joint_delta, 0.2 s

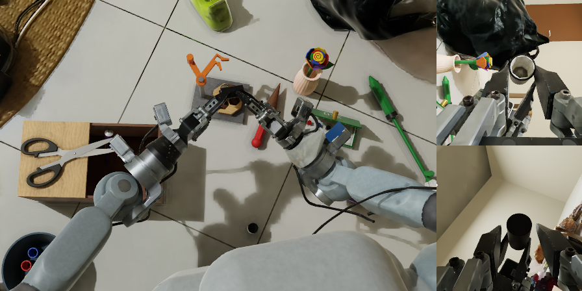R joints -49 57 -44 64 122 23 -72, 408 -42 278, 67 64 38, 50 0 -87, 37. L joints 59 -49 22 -89 -113 11 32, 408 -11 280, 57 -82 0, -1 0 100, 23. Camera 115 53 1435, 16 -3 -99, -17 -99 0

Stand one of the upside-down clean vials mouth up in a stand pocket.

R500500500500500500500504 L500500500500500500500477
